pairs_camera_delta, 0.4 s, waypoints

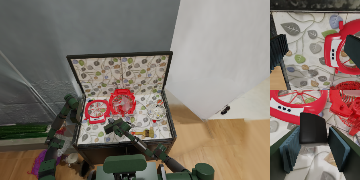R -197 268 1218, -32 -8 94, 88 -40 27, 36. L -445 238 1182, 0 66 75, -8 -75 65, 80. Camera 1207, 0 -66 -75

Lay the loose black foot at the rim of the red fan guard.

R: position x=-100 y=+34 z=+23 rotation rx=-4.3 ry=-7.9 rz=-11.3 grip=-36 | L: position x=+1 y=+2 z=+1 rotation rx=-0.2 ry=-0.4 rz=-0.3 grip=-1
